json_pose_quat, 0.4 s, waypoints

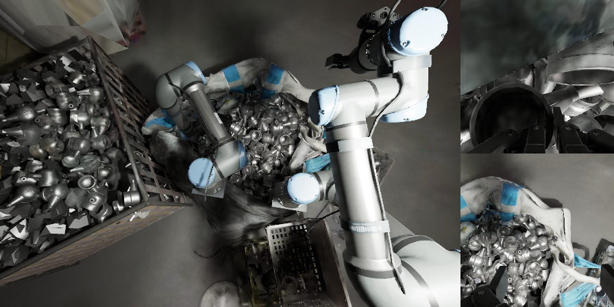R 380 -256 1129, 48 0 -88, 0 -100 0, 87. L 495 184 342, 18 -74 -65, 70 -37 61, 10. Camera -109 -5 1696, 25 12 -96, 16 -98 -8
{"right": {"position": [0.380, -0.256, 1.129], "rotation": [0.002, -0.969, -0.001, -0.248], "gripper": 0.087}, "left": {"position": [0.495, 0.184, 0.342], "rotation": [0.410, 0.824, 0.382, -0.081], "gripper": 0.010}}

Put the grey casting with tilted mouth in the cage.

{"left": {"position": [0.481, 0.141, 0.365], "rotation": [0.359, 0.858, 0.361, -0.070], "gripper": 0.000}}
